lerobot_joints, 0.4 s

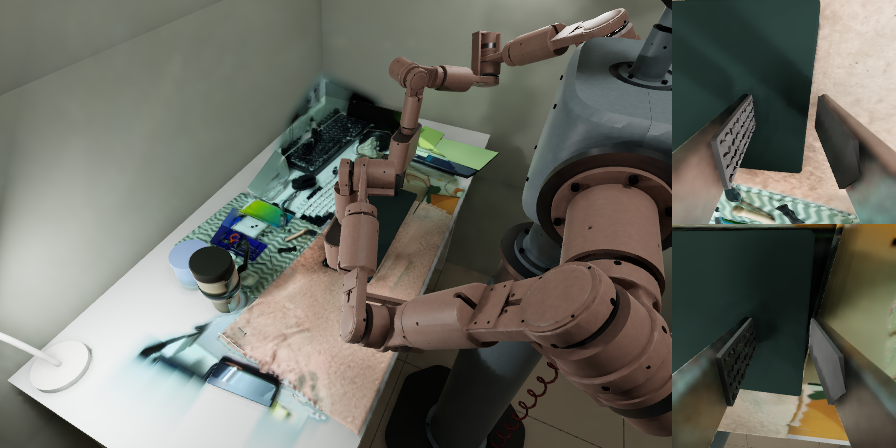R joints -39 58 36 -96 61 99 50, 403 -280 44, 2 10 -99, 1 -99 -10, 38. L joints -123 -103 152 -87 -26 102 110, 409 52 35, 3 -17 -99, 0 99 -17, 42. Camera 137 677 822, 32 -65 -69, -90 -44 0
{"right_j1.pos": -38.5, "right_j2.pos": 58.4, "right_j3.pos": 35.6, "right_j4.pos": -95.8, "right_j5.pos": 61.2, "right_j6.pos": 98.5, "right_j7.pos": 49.8, "right_grip.pos": 47, "left_j1.pos": -122.9, "left_j2.pos": -103.1, "left_j3.pos": 151.7, "left_j4.pos": -86.5, "left_j5.pos": -26.3, "left_j6.pos": 102.5, "left_j7.pos": 109.7, "left_grip.pos": 52}

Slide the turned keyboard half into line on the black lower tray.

{"right_j1.pos": -38.6, "right_j2.pos": 58.5, "right_j3.pos": 35.4, "right_j4.pos": -95.2, "right_j5.pos": 60.9, "right_j6.pos": 98.2, "right_j7.pos": 49.5, "right_grip.pos": 47, "left_j1.pos": -122.6, "left_j2.pos": -103.1, "left_j3.pos": 151.5, "left_j4.pos": -85.8, "left_j5.pos": -26.3, "left_j6.pos": 101.9, "left_j7.pos": 110.1, "left_grip.pos": 49}
